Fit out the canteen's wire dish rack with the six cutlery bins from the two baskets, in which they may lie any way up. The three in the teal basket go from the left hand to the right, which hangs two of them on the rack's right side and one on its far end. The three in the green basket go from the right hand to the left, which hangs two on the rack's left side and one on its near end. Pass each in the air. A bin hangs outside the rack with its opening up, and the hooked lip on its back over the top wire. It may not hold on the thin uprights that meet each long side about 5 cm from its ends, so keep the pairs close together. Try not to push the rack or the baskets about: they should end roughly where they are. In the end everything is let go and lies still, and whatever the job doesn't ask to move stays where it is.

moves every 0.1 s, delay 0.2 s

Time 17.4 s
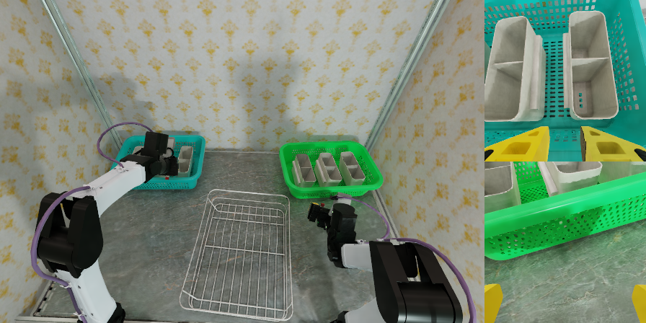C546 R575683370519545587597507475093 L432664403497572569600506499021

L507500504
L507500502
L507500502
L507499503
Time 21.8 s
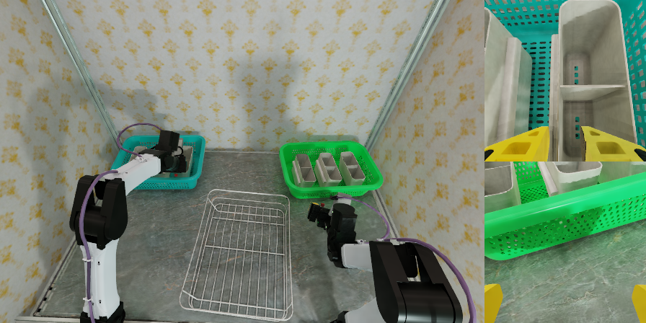C546 R575683370519545587597507475093 L434679415495578562600506500021

L506448483509502499500
L507456489509502499500
L508463489507503499500
L508464489507503499500
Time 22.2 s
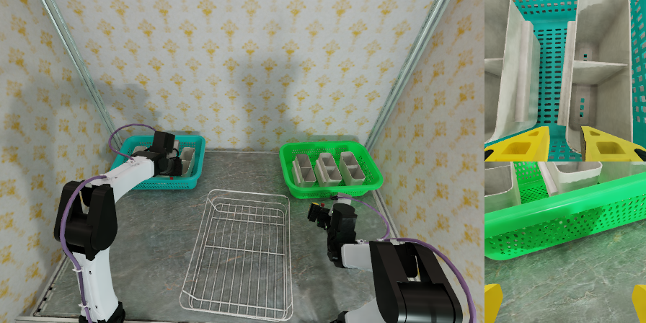C546 R575683370519545587597507475093 L432673408495578562600506500021

L509461493508503499500
L509459495509502499500
L509460496509502499500
L509462496509502499500
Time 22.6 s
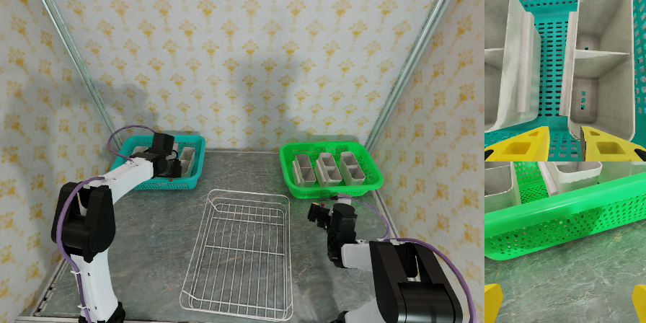C546 R575683370519545587597507475093 L432674406495579561600506500021

L509462496509503499500
L509462497509503499500
L508463499509502499500
L506470500507502499500
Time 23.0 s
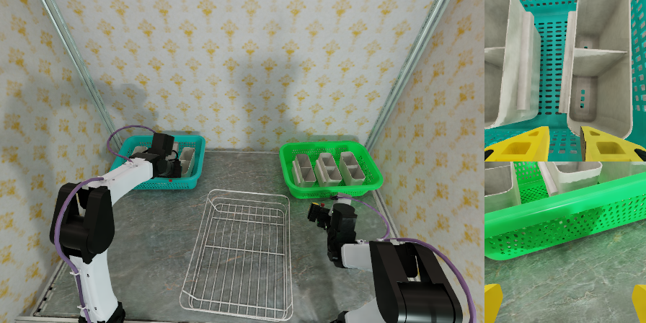C546 R575683370519545587597507475093 L433673405495579562600506500021

L502483501504501499500
L500494502
L499499502
L500499502
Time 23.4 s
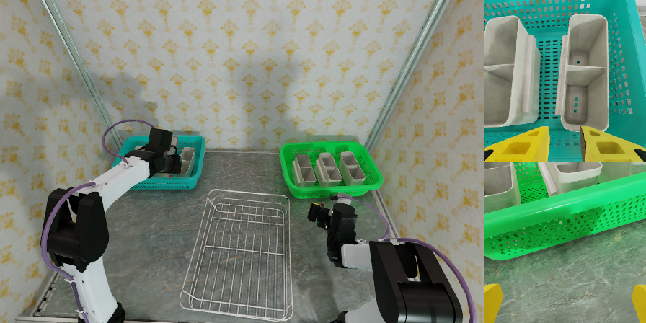C546 R575683370519545587597507475093 L434664405497575567600505499021

L500499502
L500499502
L500499502
L500499502
L499499502
L499499502
L499499502
L499499502
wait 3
L500502500
